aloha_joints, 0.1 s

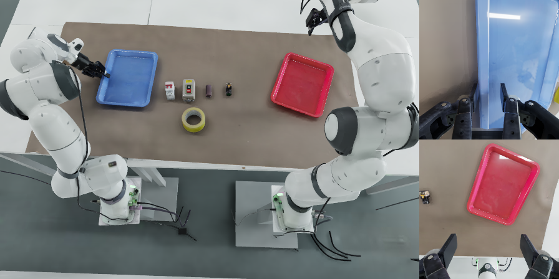R joints 0 0 -1 -86 -1 85 -1, 547 -411 386, -3 -1 -100, 2 -100 1, 88. L joints 17 25 4 -106 -36 109 46, 555 540 29, -3 -58 -81, -3 -81 58, 36. Camera -183 -6 1142, 35 0 -94, 4 -100 2
[0.301, 0.442, 0.070, -1.851, -0.629, 1.906, 0.805, 0.40, 0.005, 0.001, -0.009, -1.492, -0.016, 1.491, -0.015, 0.99]

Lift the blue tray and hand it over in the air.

[0.295, 0.465, 0.062, -1.849, -0.640, 1.936, 0.816, 0.40, 0.005, 0.001, -0.009, -1.492, -0.016, 1.491, -0.015, 0.99]
